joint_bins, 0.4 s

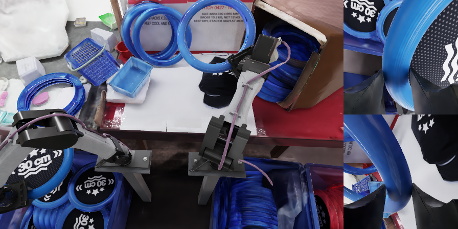R joints -24 61 59 -35 -24 45, 311 -230 262, 83 7 -55, -45 -50 -74, 37. L joints 126 108 78 -49 18 13, -171 502 72, 14 32 -94, 92 32 25, 37. Camera -313 -55 872, 53 6 -84, 5 -100 -4

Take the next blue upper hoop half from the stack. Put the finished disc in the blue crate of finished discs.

128 128 129 127 128 128 0 128 142 107 164 124 117 0
